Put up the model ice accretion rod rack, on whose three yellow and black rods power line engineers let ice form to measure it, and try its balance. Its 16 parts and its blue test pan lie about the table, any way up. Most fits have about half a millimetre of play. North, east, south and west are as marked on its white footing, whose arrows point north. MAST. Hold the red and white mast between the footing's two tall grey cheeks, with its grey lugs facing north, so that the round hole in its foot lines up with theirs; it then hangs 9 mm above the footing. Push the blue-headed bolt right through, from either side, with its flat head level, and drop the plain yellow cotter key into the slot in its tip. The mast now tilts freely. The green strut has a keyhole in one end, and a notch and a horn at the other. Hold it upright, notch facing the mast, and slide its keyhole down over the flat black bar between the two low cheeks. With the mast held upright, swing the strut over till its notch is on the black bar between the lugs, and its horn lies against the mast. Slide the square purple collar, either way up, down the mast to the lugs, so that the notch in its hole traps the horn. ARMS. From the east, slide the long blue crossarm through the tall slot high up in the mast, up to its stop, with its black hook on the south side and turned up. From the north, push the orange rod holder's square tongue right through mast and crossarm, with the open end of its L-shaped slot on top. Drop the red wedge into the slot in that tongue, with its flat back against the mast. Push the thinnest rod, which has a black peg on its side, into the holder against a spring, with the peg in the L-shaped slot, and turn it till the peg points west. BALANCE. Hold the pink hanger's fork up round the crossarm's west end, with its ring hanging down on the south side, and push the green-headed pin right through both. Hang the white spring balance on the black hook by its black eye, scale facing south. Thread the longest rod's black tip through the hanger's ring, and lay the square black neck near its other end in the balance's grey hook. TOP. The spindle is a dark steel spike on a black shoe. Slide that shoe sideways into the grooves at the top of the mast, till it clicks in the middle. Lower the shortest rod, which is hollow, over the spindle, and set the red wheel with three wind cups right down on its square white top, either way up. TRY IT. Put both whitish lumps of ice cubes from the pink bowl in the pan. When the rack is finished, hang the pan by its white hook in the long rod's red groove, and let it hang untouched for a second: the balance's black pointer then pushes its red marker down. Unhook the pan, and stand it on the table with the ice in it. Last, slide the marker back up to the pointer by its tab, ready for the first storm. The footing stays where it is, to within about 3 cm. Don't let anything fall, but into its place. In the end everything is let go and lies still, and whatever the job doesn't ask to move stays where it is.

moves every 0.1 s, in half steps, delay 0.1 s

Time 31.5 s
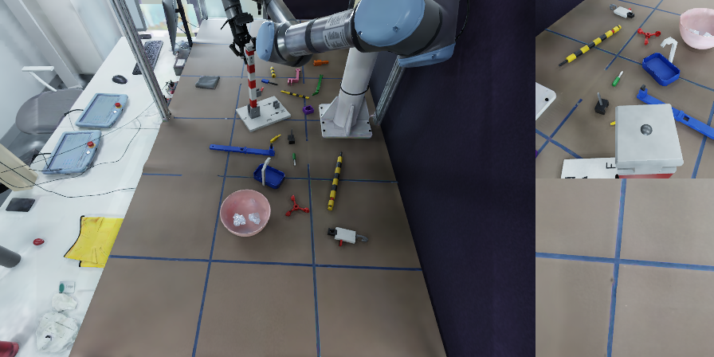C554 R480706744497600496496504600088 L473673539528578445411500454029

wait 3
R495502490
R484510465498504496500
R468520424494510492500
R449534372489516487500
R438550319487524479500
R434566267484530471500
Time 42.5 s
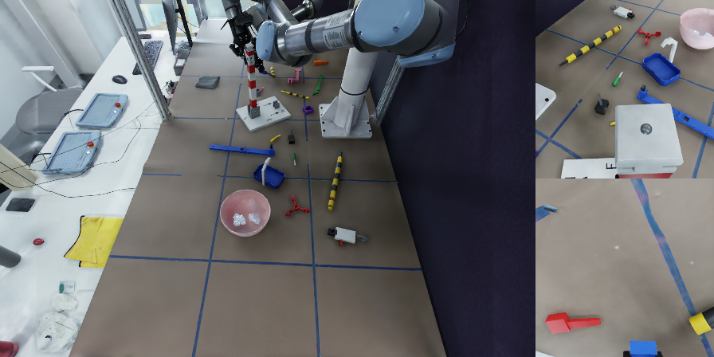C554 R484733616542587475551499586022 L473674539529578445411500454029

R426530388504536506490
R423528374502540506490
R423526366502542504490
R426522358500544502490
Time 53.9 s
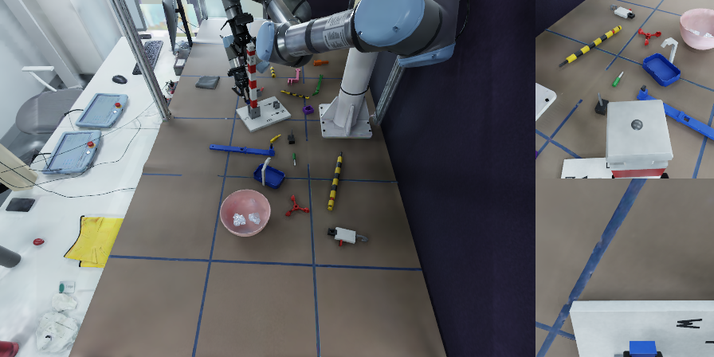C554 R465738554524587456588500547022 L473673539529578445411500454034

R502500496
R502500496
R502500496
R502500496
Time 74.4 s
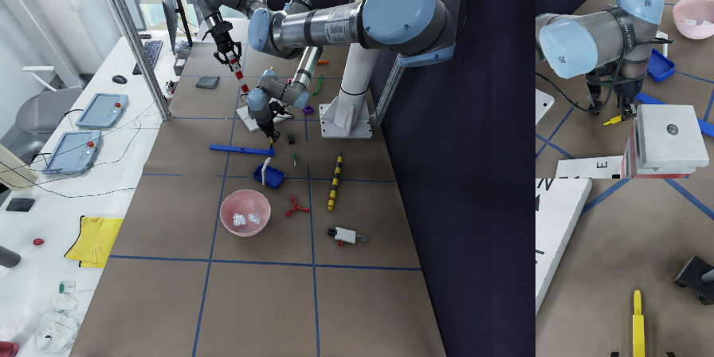C554 R498746489520596521571501429043 L458676530539578451413515454034

R502514506
R502514508
R502514508
R502512508
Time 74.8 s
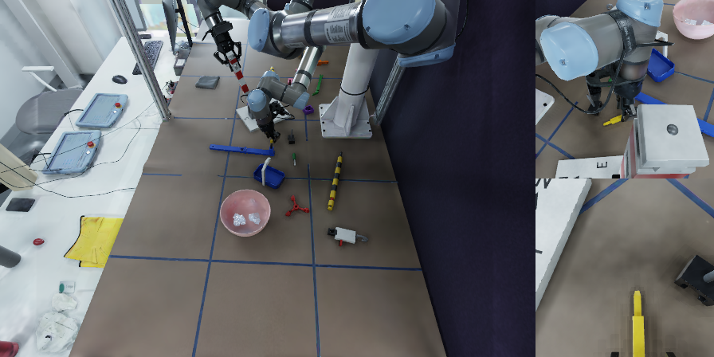C554 R498747490520596521571501429043 L458676530539578451413515454034

R502514508
R502514508
R502514506
R502514506
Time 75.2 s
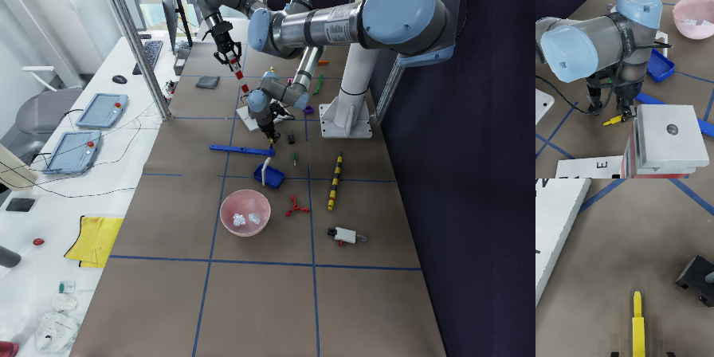C554 R498748490520596521571501429043 L458676530539578451413515454034

R500512506
R500508506
R500506506
R500504504
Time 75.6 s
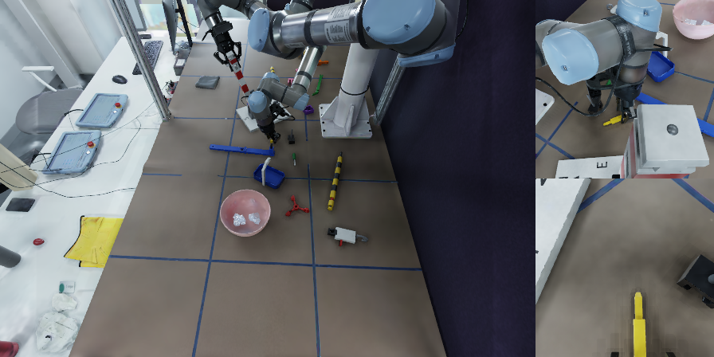C554 R498749490520596521571501429043 L458676530539578451413515454034

R500504504
R500504504
R500504504
hold
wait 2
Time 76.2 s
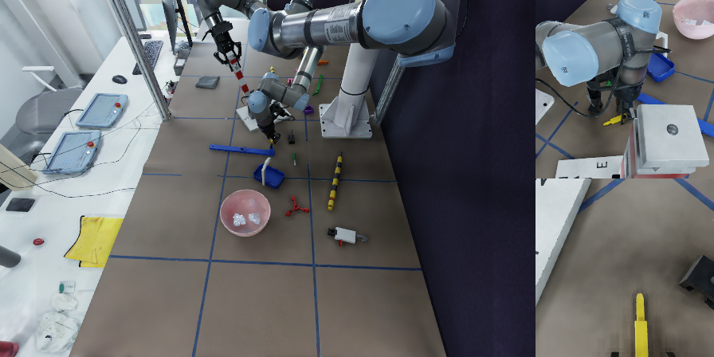C554 R499750491520596521571501429043 L458676530539578451413515454034

hold
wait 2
R500498498500500500460
R500498498500500500460
R500498498500500500460
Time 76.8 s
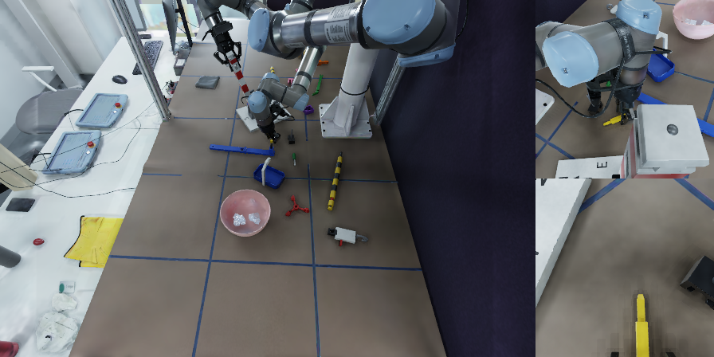C554 R499750491520596521571501429042 L458676530539578451413515454034

hold
R500498498500500500472
R500498498500500500487
R500498498500500500490
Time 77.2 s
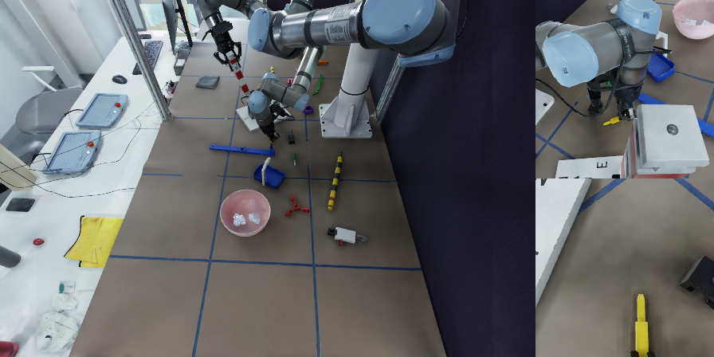C554 R499750491520596521571501429010 L458676530539578451413515454034

R500500500500500500490
R500500500500500500490
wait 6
R500494500
R500488500
R500472500
R500458502
R498448504
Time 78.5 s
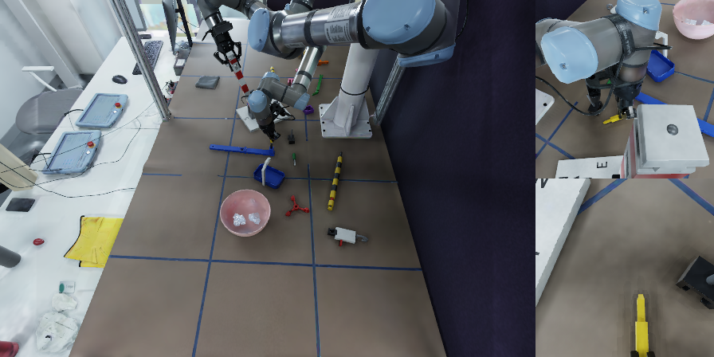C554 R499748490520596521571501429010 L458676530539578451413515454034

R496440504
R494446506
R496454504
R496468504
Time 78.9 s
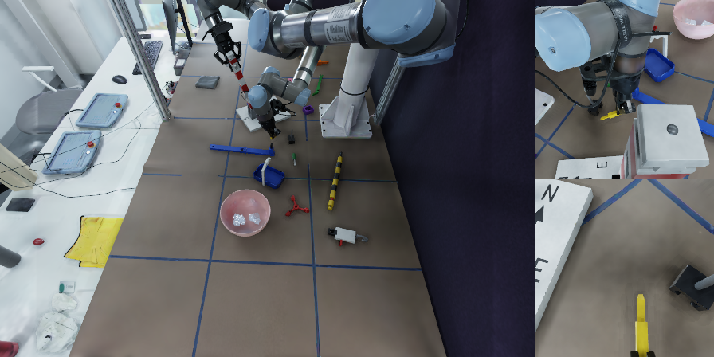C554 R499742490520596521571501429010 L458676530539578451413515454034

R496480504
R496490504
R496496504
R496500504
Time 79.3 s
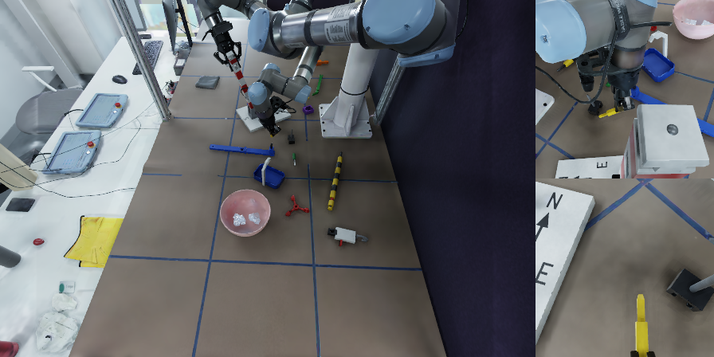C554 R499738490520596521571501429010 L458676530539578451413515454034

R496502504
R498502502
hold
hold
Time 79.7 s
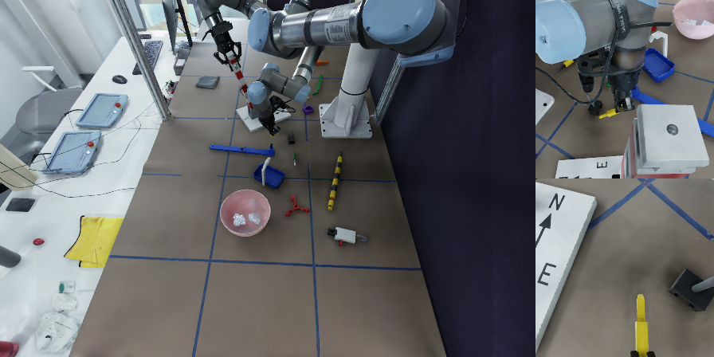C554 R499738491520596521571501429010 L458676530539578451413515454034

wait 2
R498500504496500504490
R496498508494502508490
R491494519487502517490
R487488525481504525490
R487488525481504525490
R487486529479506527490
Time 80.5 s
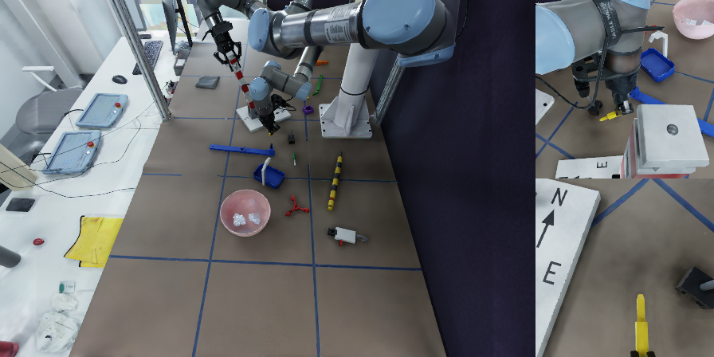C554 R497738493515598517570502428010 L458676530539578451413515454034

R488486531478506529490
R486484533476506531490
R486484535474506533490
R484482537474506535490
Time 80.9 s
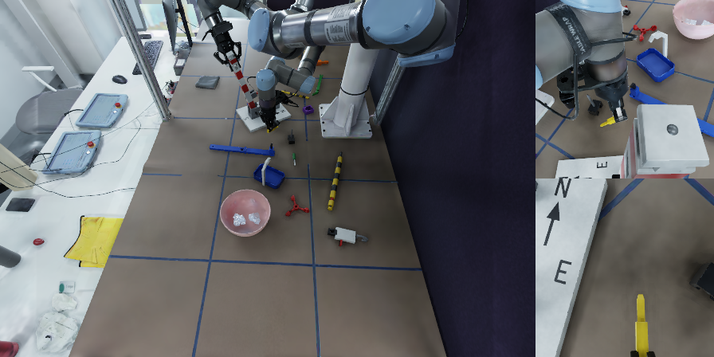C554 R495737496503600508568504427010 L458676530539578451413515454034

R484482537474506535490
R484482537474506535490
R484480537472506538490
R484480537472506536490
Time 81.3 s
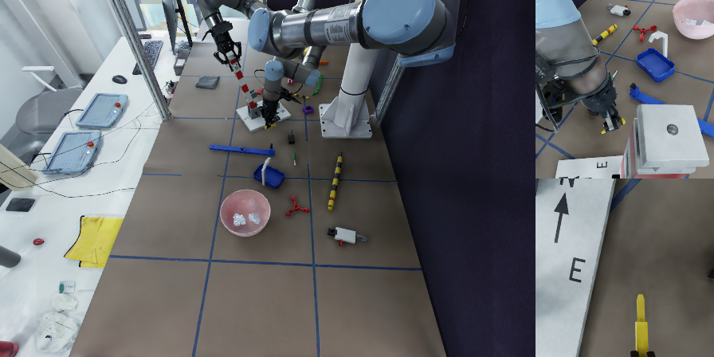C554 R492735501488599497565506424010 L458676530539578451413515454034

R484480537472506536490
R484480537472506536490
R484480535474506535490
R484480537474506535490
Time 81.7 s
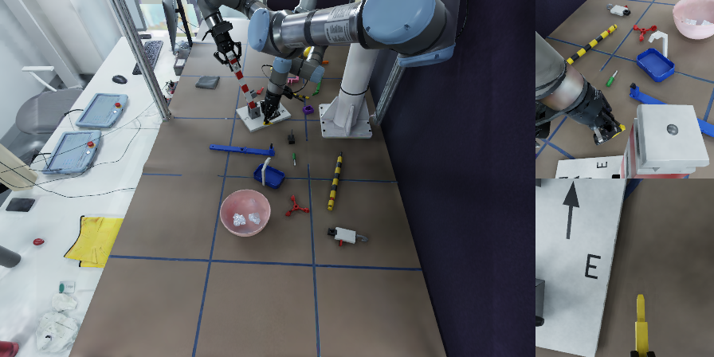C554 R490733506473595486562507422010 L458676530539578451413515454034

R484478537472506536490
R484478537474506535490
R484478537472508536490
R484478537472508538490
